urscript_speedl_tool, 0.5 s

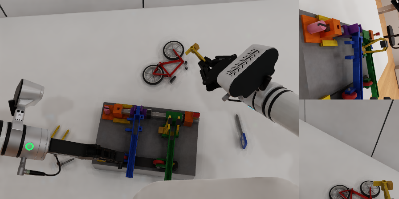R 121 615 375, -44 55 71, 75 -21 63, 8. L -65 636 174, 87 49 -2, 47 -86 -20, 13. Camera 753, 0 91 43, 100 0 0

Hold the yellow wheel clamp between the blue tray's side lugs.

speedl(in_tool([0.072, -0.044, -0.009, 0.02, -0.20, -0.67]), a=5) # right
rq_move(255) # right
speedl(in_tool([0.000, 0.000, 0.000, 0.00, 0.00, 0.00]), a=5) # left
rq_move(202) # left
